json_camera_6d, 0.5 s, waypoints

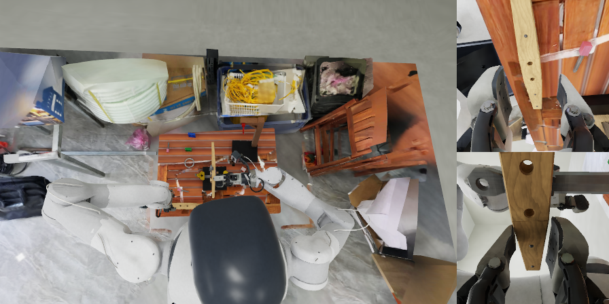R -56 121 1113, -100 2 -3, -2 29 96, 31. L -273 242 1222, 1 31 95, 8 -95 31, 48. Camera 1325, 0 -30 -95
{"right": {"position": [-0.056, 0.121, 1.113], "rotation": [-0.026, -0.956, 0.292, -0.022, 0.292, 0.956], "gripper": 0.031}, "left": {"position": [-0.273, 0.242, 1.222], "rotation": [-0.997, -0.076, 0.034, 0.083, -0.946, 0.312], "gripper": 0.048}}

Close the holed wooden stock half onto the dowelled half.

{"right": {"position": [-0.056, 0.121, 1.113], "rotation": [-0.026, -0.956, 0.292, -0.020, 0.293, 0.956], "gripper": 0.013}, "left": {"position": [-0.259, 0.258, 1.241], "rotation": [-1.000, -0.010, -0.001, 0.009, -0.952, 0.307], "gripper": 0.049}}
